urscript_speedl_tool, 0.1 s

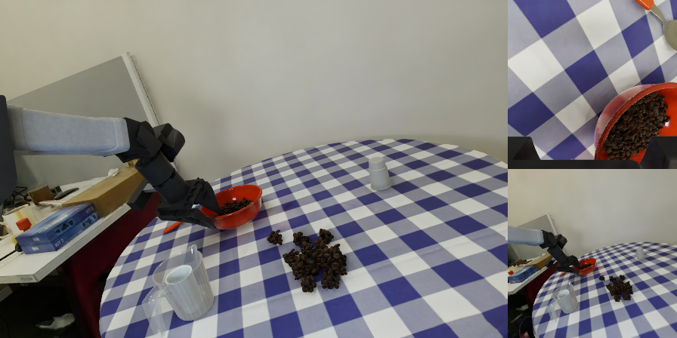R -177 281 600, 15 93 32, 40 -36 85, 39. Camera 339, -10 31 95, 95 30 0

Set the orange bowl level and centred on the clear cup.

speedl(in_tool([0.005, 0.004, 0.029, 0.00, 0.00, 0.00]), a=5)
rq_move(122)
